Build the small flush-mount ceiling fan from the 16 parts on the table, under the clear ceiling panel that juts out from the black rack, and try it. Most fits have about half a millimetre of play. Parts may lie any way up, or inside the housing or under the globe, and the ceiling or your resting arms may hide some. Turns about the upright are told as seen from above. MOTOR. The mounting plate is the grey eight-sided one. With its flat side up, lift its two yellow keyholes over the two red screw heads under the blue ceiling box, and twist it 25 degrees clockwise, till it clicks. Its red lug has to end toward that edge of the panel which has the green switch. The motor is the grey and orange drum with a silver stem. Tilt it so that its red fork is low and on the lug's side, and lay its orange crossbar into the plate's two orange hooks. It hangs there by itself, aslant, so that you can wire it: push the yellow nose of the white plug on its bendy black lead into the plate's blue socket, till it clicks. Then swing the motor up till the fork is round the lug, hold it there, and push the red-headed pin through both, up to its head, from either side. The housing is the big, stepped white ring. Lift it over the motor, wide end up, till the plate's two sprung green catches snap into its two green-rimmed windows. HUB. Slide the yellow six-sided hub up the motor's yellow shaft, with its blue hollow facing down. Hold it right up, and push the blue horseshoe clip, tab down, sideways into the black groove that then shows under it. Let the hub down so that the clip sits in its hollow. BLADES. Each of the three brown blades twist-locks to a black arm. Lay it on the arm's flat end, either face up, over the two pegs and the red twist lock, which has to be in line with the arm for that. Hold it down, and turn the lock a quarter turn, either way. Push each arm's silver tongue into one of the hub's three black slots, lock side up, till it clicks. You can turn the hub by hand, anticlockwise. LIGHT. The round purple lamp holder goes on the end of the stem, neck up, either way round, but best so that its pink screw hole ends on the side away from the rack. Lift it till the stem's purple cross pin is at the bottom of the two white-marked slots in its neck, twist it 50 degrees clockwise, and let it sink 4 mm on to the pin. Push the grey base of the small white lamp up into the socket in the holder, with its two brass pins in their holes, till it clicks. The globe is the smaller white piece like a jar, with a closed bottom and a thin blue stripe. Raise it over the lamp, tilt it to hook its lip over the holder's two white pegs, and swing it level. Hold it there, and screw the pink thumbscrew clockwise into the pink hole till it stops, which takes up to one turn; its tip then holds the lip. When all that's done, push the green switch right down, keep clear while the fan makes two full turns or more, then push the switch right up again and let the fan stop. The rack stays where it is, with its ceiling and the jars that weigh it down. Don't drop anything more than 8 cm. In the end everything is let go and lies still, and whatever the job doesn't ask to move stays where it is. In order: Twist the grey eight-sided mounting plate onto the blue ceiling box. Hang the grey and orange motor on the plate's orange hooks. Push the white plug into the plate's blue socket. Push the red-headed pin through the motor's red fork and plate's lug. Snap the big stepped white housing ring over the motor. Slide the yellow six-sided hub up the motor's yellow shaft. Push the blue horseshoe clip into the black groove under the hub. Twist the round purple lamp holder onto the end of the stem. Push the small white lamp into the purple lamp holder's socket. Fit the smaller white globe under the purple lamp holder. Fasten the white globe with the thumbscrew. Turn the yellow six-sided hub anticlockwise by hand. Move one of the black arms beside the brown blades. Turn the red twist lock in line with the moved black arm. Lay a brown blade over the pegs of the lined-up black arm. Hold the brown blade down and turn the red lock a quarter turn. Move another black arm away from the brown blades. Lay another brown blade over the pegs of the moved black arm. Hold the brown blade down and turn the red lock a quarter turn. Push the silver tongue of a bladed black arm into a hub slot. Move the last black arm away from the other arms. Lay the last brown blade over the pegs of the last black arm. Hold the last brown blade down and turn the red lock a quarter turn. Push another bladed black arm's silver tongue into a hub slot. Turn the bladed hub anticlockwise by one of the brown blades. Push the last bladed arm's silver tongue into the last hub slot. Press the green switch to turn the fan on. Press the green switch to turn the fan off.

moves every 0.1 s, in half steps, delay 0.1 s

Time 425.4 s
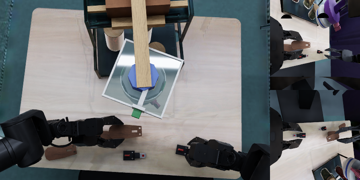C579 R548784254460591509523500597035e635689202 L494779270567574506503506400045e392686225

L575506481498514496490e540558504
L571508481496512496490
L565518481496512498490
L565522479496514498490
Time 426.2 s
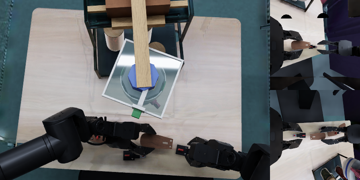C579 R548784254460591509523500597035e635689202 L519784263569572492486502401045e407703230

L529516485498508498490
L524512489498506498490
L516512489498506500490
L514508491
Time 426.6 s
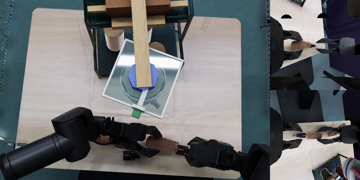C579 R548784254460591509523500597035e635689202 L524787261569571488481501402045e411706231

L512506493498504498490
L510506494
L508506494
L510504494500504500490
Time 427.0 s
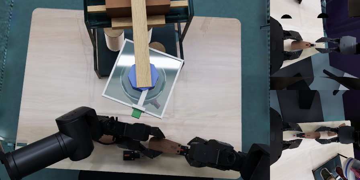C579 R548784254460591509523500597035e635689202 L526788260569571486479501402045e413708232

L508506494
L506504496
L502502496
hold
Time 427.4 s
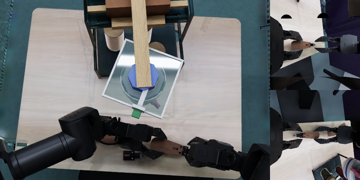C579 R548784254460591509523500597035e635689202 L528789259569571485478501402045e415709233

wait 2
L508504498
L514506497498500498490
L516506495
L508504498
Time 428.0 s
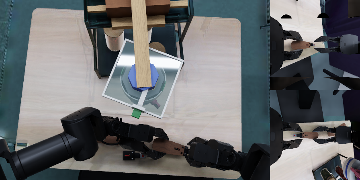C579 R548784254460591509523500597035e635689202 L529790259569570484478500402045e416709233

L508502498
L508504498500498498490
L510506498
L510506496
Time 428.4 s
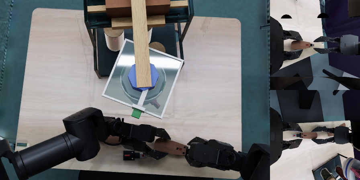C579 R548784254460591509523500597035e635689202 L531790259570570485479500402045e417710233

L512504497
L506502498
hold
hold
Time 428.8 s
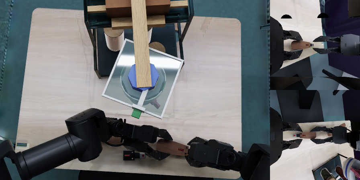C579 R548784254460591509523500597035e635689202 L533791258570569485479500402045e419711233

hold
L500506500
L500508500
L500510500
L502510498
L500510498
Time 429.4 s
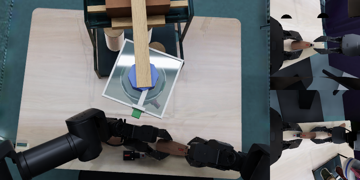C579 R548784254460591509523500597035e635689202 L533792258570569485479500402045e419711233

L500510498
L500510498
L502512498
L502510498
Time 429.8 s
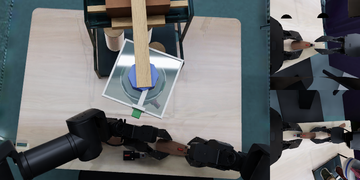C579 R548784254460591509523500597035e635689202 L533794258570569485479500402045e420712233

L500510498
L500510498
L500510496
L502506496
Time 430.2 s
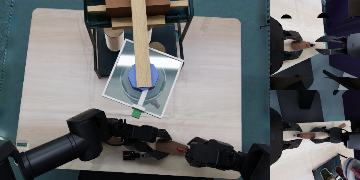C579 R548784254460591509523500597035e635689202 L533796259570569485479500402045e421712233

L500504496
L498504496
L498504496
L498504496
L498504496
L498504496
L498504498
hold
L500500500
hold
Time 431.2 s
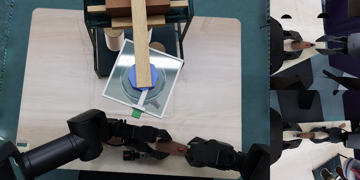C579 R548784254460591509523500597035e634690202 L533796258571569485479500402045e421712233

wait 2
R488518503500500500492
R478534505500498500492
R480530501500498502493
R486524503500500500491
R490524504500500500493
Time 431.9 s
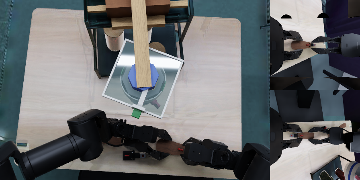C579 R545789255460591509522500598028e632693202 L533796258570569485479500402045e421712233

R488524503500500500494
R494518502
R496514500 L500500500500500500514
R502514502 L500500500500500500505
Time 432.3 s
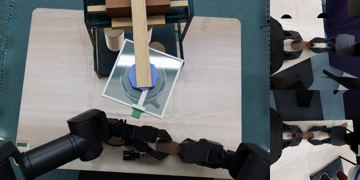C579 R543792255460591509522500598022e629696203 L533796258570569485479500402045e421712233

R502514500
R502512500
R500512500
R500508502 L502504502
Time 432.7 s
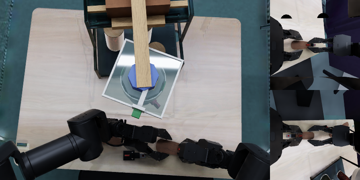C579 R543795255460591509522500598022e629697203 L533796258570570485479500402049e421712233

L502506502
L500506500
hold
hold
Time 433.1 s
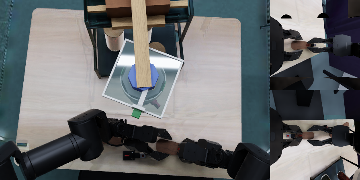C579 R543795255460591509522500598022e628697203 L533797258570569485479500402049e422713233

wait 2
R500502500
R500504500
R500506500
R500506500
R500504500
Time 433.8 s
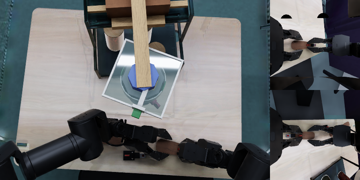C579 R543796255460591509522500598022e628698203 L533797258570569485479500402049e422713233

R500500500
hold
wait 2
R500500500500500500487
R500500500500500500487
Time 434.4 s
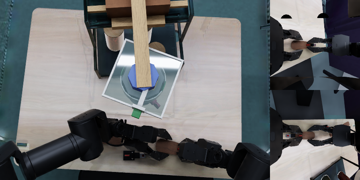C579 R543796255460591509522500598020e628698203 L533797258570569485479500402049e422713233

R500502500500492500482
R502502500500484500488
R504502500500472500495
R504502500500464498495
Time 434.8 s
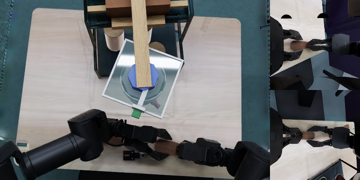C579 R542796255458591506514500599005e628697205 L533797258570569485479500402049e422713233

R504502500500460498495
R504502500500460500495
R506502500500460500495
R506502502500460498495
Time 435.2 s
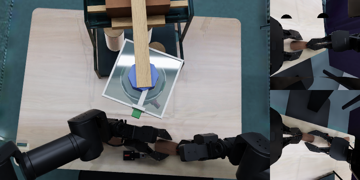C579 R542796255458591494485499599006e629695212 L533797258570569485479500402049e422713233

R506502502500460498495
R502502502500460500495
R502502502500460500495
R502502502500462500495
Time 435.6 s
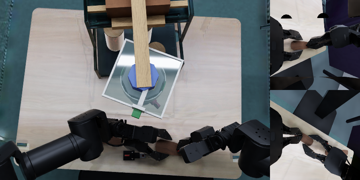C579 R542796255462591483457499590006e628695219 L533797258570569485479500402049e422713233

R502502502500462498495
R502502502500460498495
R500502502500460500495
R502502500500460500495
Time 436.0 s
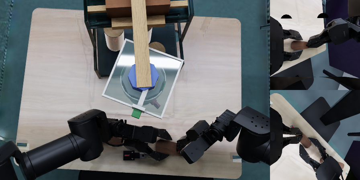C579 R542796255469591473434500575006e625696226 L533797258570569485479500402049e422713233

R502502500500460500495
R502502500500460500495
R502502500500460498495
R502502500500460498495e468498547
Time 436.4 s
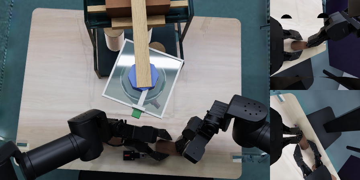C579 R542796255477591465415499553006e620697233 L533797258570569485479500402049e422713233

R500502500500460500495e464498548
R500502500500460500495
R502502500500460498495
R502502500500460498495
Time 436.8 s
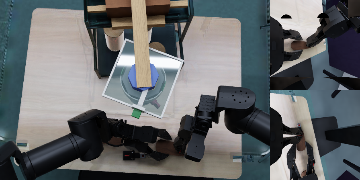C579 R542796255488591460404499527006e613697242 L533797258570569485479500402049e422713233

R502502500500476498495
R502502500500492500495
R502502496
R502502496
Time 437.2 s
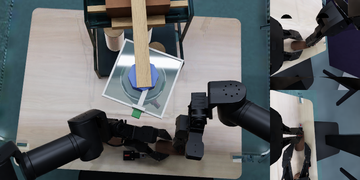C579 R542796256494591460401499513005e608697246 L533797258570569484479500402049e422713233

R502502496
R502502496
R502502496
R502500496
R502500496498500498514
R502500496498500498506
R502490498500498500512
R500482502500500500507
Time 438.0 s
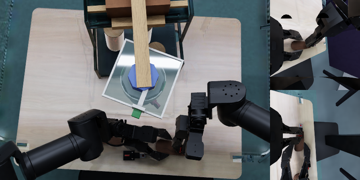C579 R542796255495591459401500513012e609697246 L533797258570569485479500402049e422713233

R502452510500500500506
R503426518
R501446518
R500480510
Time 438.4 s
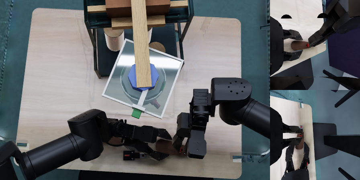C579 R543787257495591459401500512018e612694246 L533797258570569485479500402049e422713233

hold
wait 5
R500494504 L500498498500498492500
R500488506 L500498498497498488500
R500486508 L492504496496496490500
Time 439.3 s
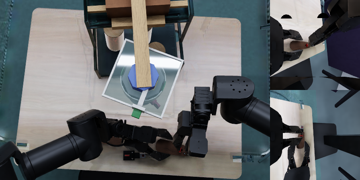C579 R543785257495591459401500512018e613693246 L534796258573567485479501402049e422713232

R500490506 L494504500
R500492504 L496504500500498500491
R500492504 L498502500500500500491
R500490506 L498500500500500500493
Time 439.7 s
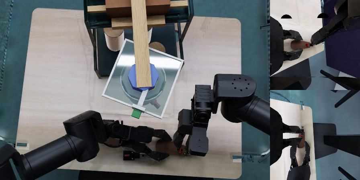C579 R543783258495591459401500512018e613692247 L533797258575564485480500402046e421713231

R500490508 L498500500500500500495
R500490506e505486512 L498500500500500500495
R500494504e502488510 L500500500500500500487
L500500500500500500487
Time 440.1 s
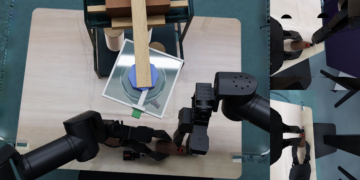C579 R543781259495591459401500512018e614691247 L533797258575564485480500402045e421713231

L498500500500500500487
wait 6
R497490512510512508508 L486476505
R493478524521522515508 L470452507
R499472524521522515515 L459442516498498498490
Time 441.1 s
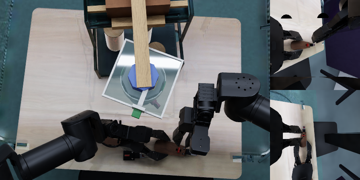C579 R542780261489593464402495518021e617689246 L530794258575564484480500402045e419711231

R497476520517518513511 L455446516
R497480518517516513508 L451454518498500498490
R497480516515516511511 L451454518496500496490
R497480514515516511509 L451454522496498496490
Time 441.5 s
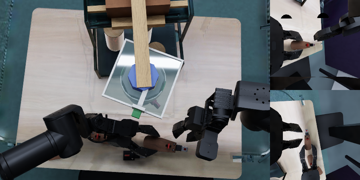C579 R541775266476595479406483529034e626686239 L521784261576563483480497402045e409705231

R495480516517516511507 L447454524496498498490
R500488508510510508500 L467468515
R498486508508510508510 L467466517498500498490
R497484516512514509509 L461456516496498496490
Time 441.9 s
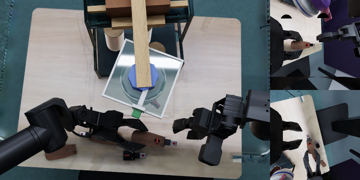C579 R541772269468594490411473536042e632683233 L511777264577562482481494402045e402699230

R497480518515516511507 L447452526498496498490e468466489
R498488508510510508500 L467466515
R498488508510510508509 L469466513498498498490
R497484514512514509509 L461456514496498496490
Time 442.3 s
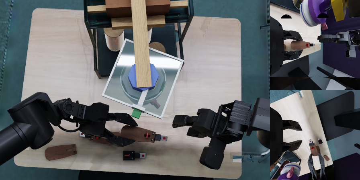C579 R540769273461592502417464541050e635680228 L503769268578560482483492402045e397693229

R499480516514516509507 L449450524496496498490
R498486508510512508500 L469466515
R496488506508510508509 L469466515498496498490
R497484514512514509509 L463454518496496496490
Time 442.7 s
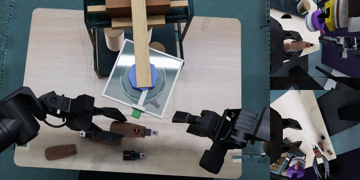C579 R539765276456589514423455546058e638677224 L495761271579559482485489402045e393686228

R497480516515516511507 L449450524498494500490
R498488506508510508500 L471464515
R498490508510510508509 L471464515498496500490
R497484516514514509509 L467452517496496498490
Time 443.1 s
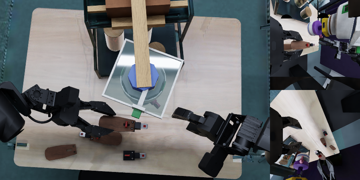C579 R538762279452584526431446548066e640676220 L487753275580558483488487402045e388678227

R497482512512516509507 L453446528498494500490
R496488504508510508500 L473462519
R496488504508510508507 L473464519500494500490
R499486512512514509507 L467454523498490500490
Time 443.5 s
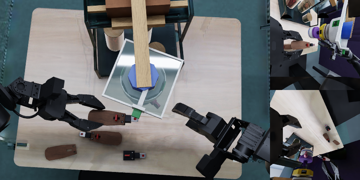C579 R538759282449578538440437549074e641675217 L479744279580557485492485401045e385670227

R495484512515516511506 L455448532498488504490
R496492504508510508500 L473466521500494502490
R494490502508510508500 L473468525500492504490
R495482514512514509500 L465462534498486506490
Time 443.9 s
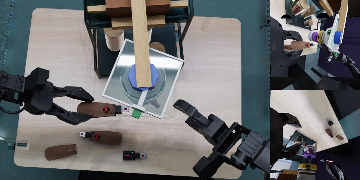C579 R538756286449570549449429548080e641676215 L472736283580558489499483401045e383662225

R492482510513516511500 L454454546500482508490
R492490504508510510500 L473470527500490504490
R490486508513512511500 L499482524500492504490
R493474522521522515500 L519486527498490506490
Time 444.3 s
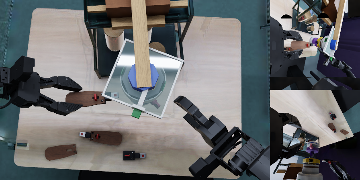C579 R537752289449562560458421545080e640678213 L466729290578562496509483402045e382655224

R491474520521526519500 L519486519
R487474519521524521500 L512490505
R491476522521524519500 L504498500
R491476522521524519500
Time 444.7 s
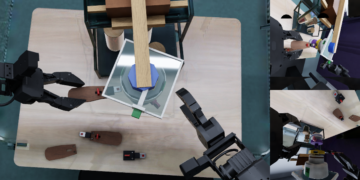C579 R536745295455543578477410536080e636687210 L468728293577564499512483402045e382655225

R491478520519524517500
R493482516517520513500
R493486512515516511500
R496494506506508508500
